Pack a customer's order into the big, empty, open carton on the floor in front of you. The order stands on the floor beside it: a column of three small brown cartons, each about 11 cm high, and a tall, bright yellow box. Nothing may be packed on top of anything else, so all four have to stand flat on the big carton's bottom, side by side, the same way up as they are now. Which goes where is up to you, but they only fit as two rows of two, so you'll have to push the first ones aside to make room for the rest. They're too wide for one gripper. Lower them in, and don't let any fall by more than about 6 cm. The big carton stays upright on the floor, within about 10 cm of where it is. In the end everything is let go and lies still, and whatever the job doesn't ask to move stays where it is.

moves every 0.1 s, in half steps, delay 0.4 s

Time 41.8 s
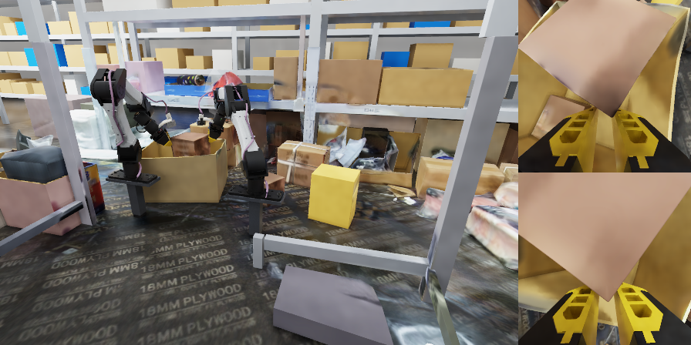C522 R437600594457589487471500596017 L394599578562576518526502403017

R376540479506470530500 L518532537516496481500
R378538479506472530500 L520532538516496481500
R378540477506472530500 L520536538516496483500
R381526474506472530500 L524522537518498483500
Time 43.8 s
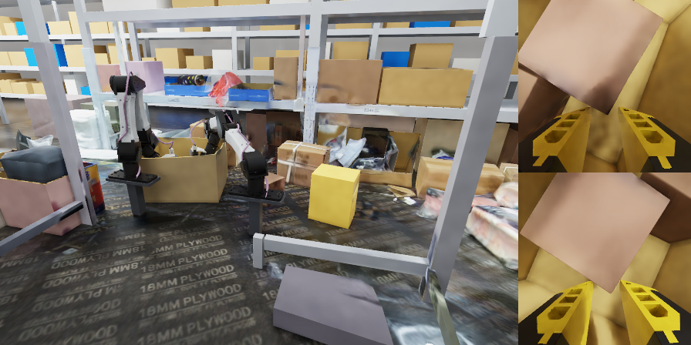C522 R424639599461590483456498590035 L388640574546587518539499408035

R505528495497500497500 L495502474489500499500
R508528498 L495502474488500501500
R507528496 L497504474488500501500
R505528495 L498504476489500499500
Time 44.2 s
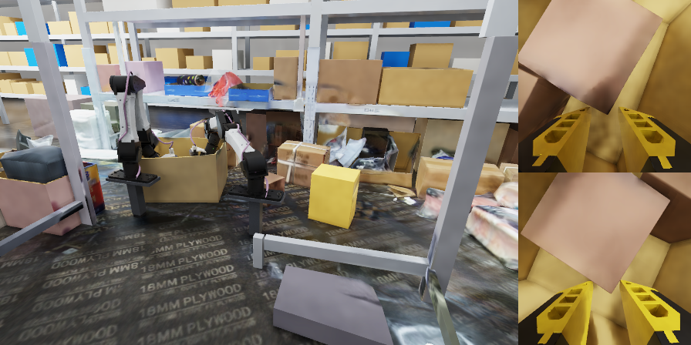C522 R424639599461590483456498590035 L388640574546587518538499408035

R503528495 L500504477489500499500
R503528495 L500504477489500499500
R503528495 L500504477489498499500
R503528495 L501502481491498498500
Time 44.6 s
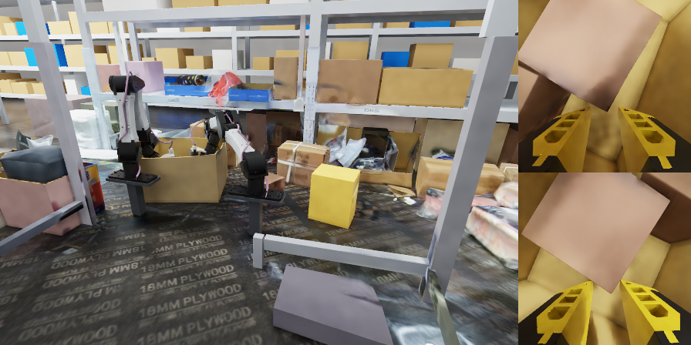C522 R424639599461590482456498590035 L387640574545588517538499408035

R503528495 L500502485494498500500
R503526495 L501500489
R505526495 L500500494
R505526495 L501500496
